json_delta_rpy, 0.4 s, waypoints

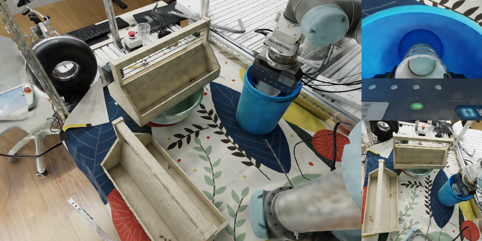R 371 -194 140, 0 0 -100, 98 18 0, 81. Camera 130 399 705, 47 -40 -79, -63 -77 1

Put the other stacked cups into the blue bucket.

{"arm": {"position": {"x": -0.1, "y": 0.0, "z": -5.8}, "rotation": {"roll": 0.1, "pitch": 0.1, "yaw": 0.0}, "grip": 0.36}}
